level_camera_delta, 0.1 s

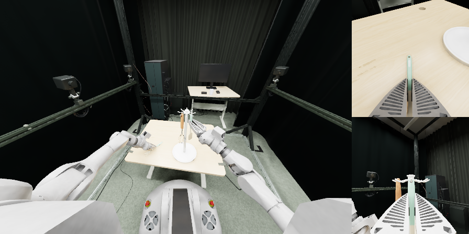R 95 368 516, -60 -22 77, 79 0 62, 13. L -197 715 606, 41 79 46, 74 0 -67, 9. Base. Camera 732, 0 54 84, 100 1 0

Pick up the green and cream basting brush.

R500500500500500500515 L500500500500500500491 B500500500
